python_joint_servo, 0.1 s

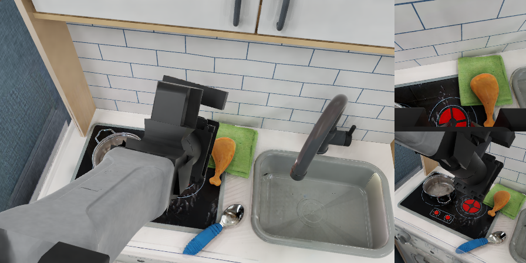R joints -6 98 54 -4 2 4, 400 -47 116, 65 -10 -75, -18 -98 -2, 30. Camera 95 -108 679, 55 8 -83, 15 -99 0
arm.servo_j([-0.113, 1.715, 0.937, -0.073, 0.027, 0.068])
arm.gripper.move(0.030)

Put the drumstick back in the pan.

arm.servo_j([-0.181, 1.686, 0.906, 0.000, -0.020, -0.015])
